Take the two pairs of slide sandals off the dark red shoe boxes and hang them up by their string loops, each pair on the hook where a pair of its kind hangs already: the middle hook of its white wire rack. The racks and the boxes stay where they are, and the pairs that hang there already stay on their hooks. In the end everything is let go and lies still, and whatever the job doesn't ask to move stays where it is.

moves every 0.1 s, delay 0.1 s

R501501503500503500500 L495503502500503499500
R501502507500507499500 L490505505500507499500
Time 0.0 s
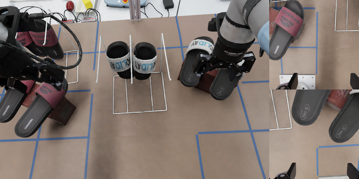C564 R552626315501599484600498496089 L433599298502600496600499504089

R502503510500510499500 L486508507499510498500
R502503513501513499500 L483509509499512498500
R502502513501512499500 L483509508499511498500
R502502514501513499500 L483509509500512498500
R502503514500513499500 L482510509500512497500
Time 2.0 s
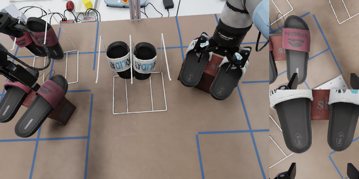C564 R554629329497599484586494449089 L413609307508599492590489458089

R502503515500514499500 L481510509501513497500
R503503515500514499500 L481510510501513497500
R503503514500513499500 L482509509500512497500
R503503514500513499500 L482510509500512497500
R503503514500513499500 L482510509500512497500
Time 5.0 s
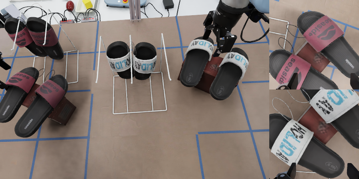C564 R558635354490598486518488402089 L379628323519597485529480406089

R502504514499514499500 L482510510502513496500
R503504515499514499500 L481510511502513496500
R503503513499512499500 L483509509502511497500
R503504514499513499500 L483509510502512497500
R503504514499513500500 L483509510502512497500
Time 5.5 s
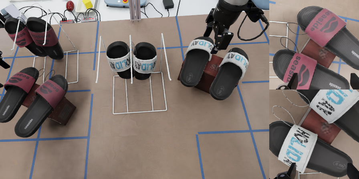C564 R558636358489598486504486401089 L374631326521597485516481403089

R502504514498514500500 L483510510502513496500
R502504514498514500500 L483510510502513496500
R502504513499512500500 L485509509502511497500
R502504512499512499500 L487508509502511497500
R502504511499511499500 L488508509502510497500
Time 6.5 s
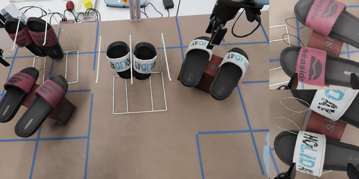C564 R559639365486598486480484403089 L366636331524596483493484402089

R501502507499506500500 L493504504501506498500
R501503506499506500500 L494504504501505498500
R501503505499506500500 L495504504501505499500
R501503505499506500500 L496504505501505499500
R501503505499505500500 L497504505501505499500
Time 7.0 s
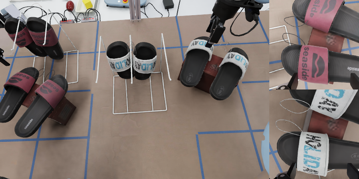C564 R560640366486598486474483405089 L364637332524595482486485402089

R501502505499505500500 L497504505501505499500
R501502505499505500500 L497503504501505499500
R501502504499504500500 L497503504501504499500
R500502504499504500500 L497502503501504499500
R500502504500504500500 L497502503500503499500
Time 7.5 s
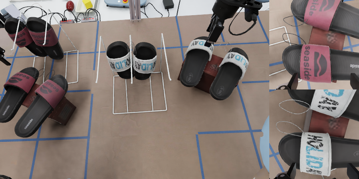C564 R560640368485598486468482407089 L363638333525595482481486403089

R500502503500504500500 L497502503500503499500
R501502503500504500500 L497502503500503499500
R501502504500504500500 L498502503500503499500
R501502503499503500500 L498502503501503500500
R501503504499503500500 L498502503501503500500
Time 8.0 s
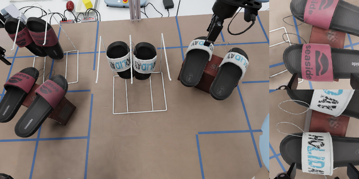C564 R560641369485598486465482408089 L363639334525595481478487403089

R501502504499503499500 L498503503501504500500
R501502503499504500500 L497503503501504499500
R500501503500503500500 L498502503500503499500
R500501502 L499501502
hold
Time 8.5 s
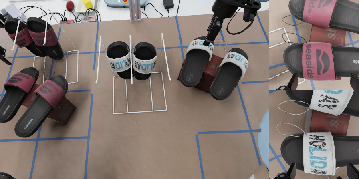C564 R560641370484598486462481410089 L362640335525595481474488404089

hold
hold
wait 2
R499506499 L502505501497500502500
R499512498 L504511503494500503500
R498517498 L507516503492499505500
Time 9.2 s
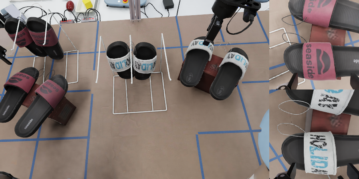C564 R560642370484598487461481410089 L362640335525595480473487404089

R498516498 L506515503492499504500
R497516498 L507517501493499504500
R497515498 L506518499495500503500
R496515498 L506520497496500502500
R496516498 L506522496497500502500
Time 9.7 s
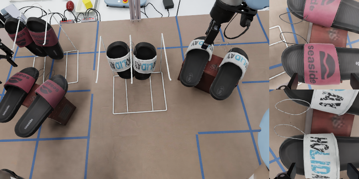C564 R560646370484598487461481410089 L364644336522594473475479406089

R496515498 L506522496497500501500
R496514498 L505519496
R497513498 L504517496
R497510498499500500481 L503512497499500501480
R498507498499500500481 L502509497500500500480
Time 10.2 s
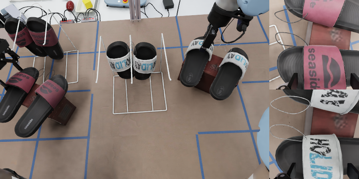C564 R559651369484598486460481410089 L365651335520593471475476406089

R498504499499500500460 L501506498500500500460
R498503499500500500460 L501504498500499500460
R498501499500500500461 L500502499500499500460
R498501499500499500470 L500501499500499500471
R499500499500499499478 L500500500500499500472
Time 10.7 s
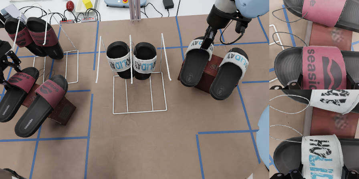C564 R559653369484598486460481410062 L366653335520593470475476406068

R499499499500499500479 L500500500500500500473
R491487486503497501479 L493485500506502501473
R482475473507494502490 L487470500512505502490
R480474469508493503490 L485468501514506502490
R480476471509493503490 L486472501514506503490
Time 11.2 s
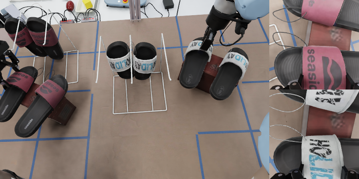C564 R557651366484598487462482409060 L365650334519595474474479406066

R483482474508494503490 L488479501512505503490
R485487477507494502490 L490485502510505502490
R486489479507495502490 L491488502509504502490
R486491479507495502490 L492489502509504502490
R487491480507495502490 L492490502509504502490
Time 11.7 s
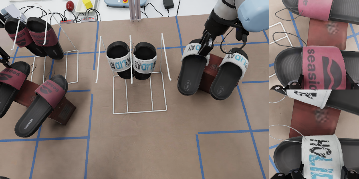C564 R552646358482598493468488406060 L361644335516597484470489405066

R489493484506496502490 L494492502507504502490
R490495484506495502490 L493492502508504502490
R490496483507495501490 L493492502508504502490
R489498481508494501490 L492492503509504502490
R488498480509494501490 L492492503510505502490
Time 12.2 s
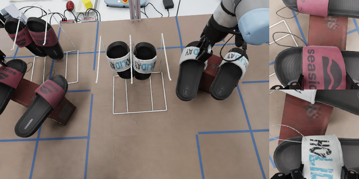C564 R548645352480598499474494404060 L359641335513599492466497406066

R488499480509494502490 L491492503510505503490
R489499480509494502490 L492492503510505503490
R489499480509494501490 L492492503510505503490
R489500480509493501490 L492492504511505503490
R489501480510493501490 L491492504511505503490
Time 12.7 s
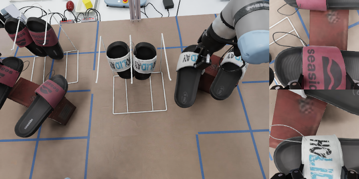C564 R545645347478597506479501402060 L357639336511599501462505408066

R489502480510492501490 L491493504512505503490
R489502479510492501490 L491493504512505503490
R492501483508494500490 L493494503510504502490
R492502483509494500490 L493495503510504502490
R492502483509494500490 L494495504510504502490
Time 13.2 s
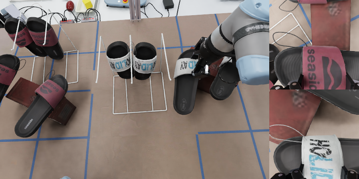C564 R542646340476596514487511401060 L354637337508599513457515411066

R491503482510493500490 L493496504511504503490
R490503481510493500490 L493496504512504503490
R490504480510492500490 L493496504512504503490
R490504480511492499490 L494497504513504502490
R490504480511492499490 L495498504513503502490
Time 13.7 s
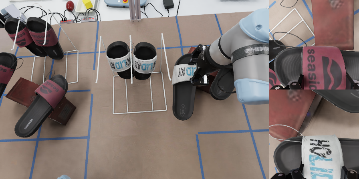C564 R540647335475595521493519402060 L352636338507597522453523415066

R490504480511492499490 L495499504514503502490
R490504479511492499490 L496500504514503501490
R490504480511493499490 L496500504513503501490
R490504480511493498490 L497501503513503501490
R490504480511493498490 L498501503514502500490
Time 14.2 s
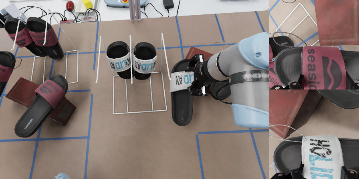C564 R536649328474592530502531405060 L351636340506593537450535421066

R490505480511492498490 L498502503514502500490
R490505480511492497490 L499502503514502499490
R490504481510492497490 L499502503513502499490
R489504481510493497490 L499503503514501499490
R489504481510493497490 L499503503514501499490
